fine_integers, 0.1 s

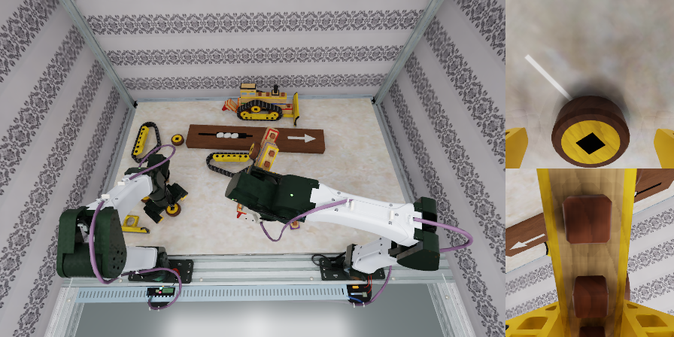R 220 -19 253, 79 9 -60, 17 92 35, 31. L 208 302 28, 2 1 -100, 76 -64 1, 85. Camera -102 2 848, 49 1 -87, -1 -100 -1
22011,-1889,25278,3893,22020,3129,3135,20785,30183,2798,-28481,-13243,-395,8488

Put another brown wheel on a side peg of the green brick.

22010,-1885,25279,3893,22024,3141,0,20491,29979,1688,-28460,-13067,-200,8570
